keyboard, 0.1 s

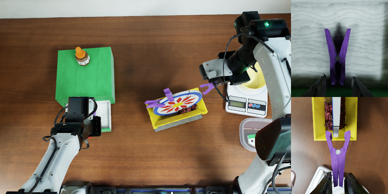R 227 710 322, -26 96 -6, -27 -2 96, 12. L -210 859 218, -3 94 34, 100 2 6, 31. Camera 906, -1 94 35, 100 1 0

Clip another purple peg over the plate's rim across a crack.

R> a1 x5 L> x1
